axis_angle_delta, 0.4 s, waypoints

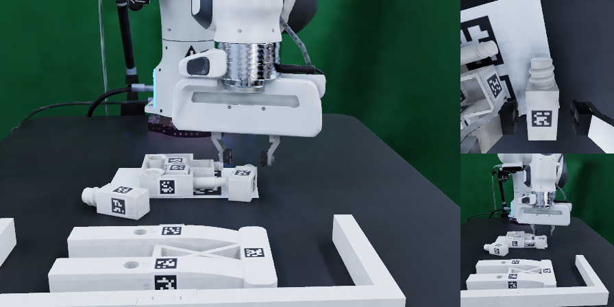R 343 65 51, 0 0 -100, 29 96 0, 43. Camera 1068 -26 277, -95 9 -29, 9 100 0

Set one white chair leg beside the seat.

position: -0.1 -0.2 -2.7; rotation: -0.04 0.94 0.34 0.5; gripper: 4.4
